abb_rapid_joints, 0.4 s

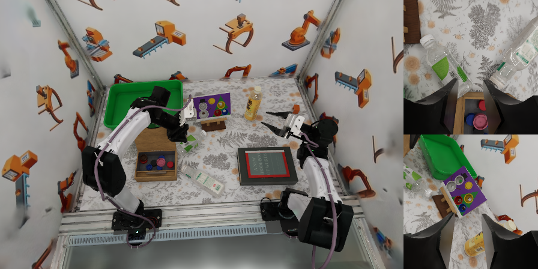R joints -18 53 29 42 -78 -18, 276 -224 278, 49 87 4, 70 -43 57, 36. L joints -23 93 81 -59 41 57, 284 87 173, -2 -72 -69, -100 -5 8, 34. Camera -193 27 950, 52 -1 -85, -5 -100 -2
T_ROB_R: MoveAbsJ [-17.8,53.5,28.7,41.6,-78.4,-17.6], vmax, fine, tool0;
T_ROB_R: g_MoveTo 36.2;
T_ROB_L: MoveAbsJ [-23.0,92.8,81.4,-58.6,41.0,56.7], vmax, fine, tool0;
T_ROB_L: g_MoveTo 34.4;

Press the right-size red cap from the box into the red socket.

T_ROB_R: g_MoveTo 36.5;
T_ROB_L: MoveAbsJ [-22.7,84.0,68.2,-57.9,30.2,64.8], vmax, fine, tool0;
T_ROB_L: g_MoveTo 34.9;
